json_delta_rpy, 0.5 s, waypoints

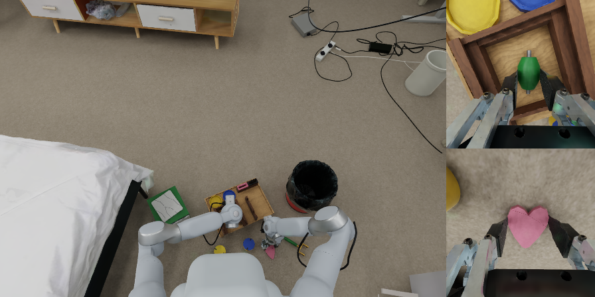R 289 -248 11, -17 -3 -99, 21 -98 0, 55. L 453 -34 109, 26 1 -97, 3 -100 0, 30. Camera 46 -5 1562, 50 0 -87, -3 -100 -1

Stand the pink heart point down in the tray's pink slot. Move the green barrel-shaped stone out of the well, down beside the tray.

{"right": {"position": {"x": 20.3, "y": 9.4, "z": 100.0}, "rotation": {"roll": 1.9, "pitch": -6.2, "yaw": 0.5}, "grip": 0.14}, "left": {"position": {"x": 0.3, "y": 10.0, "z": 60.0}, "rotation": {"roll": 0.0, "pitch": 0.1, "yaw": 0.1}, "grip": 0.00}}
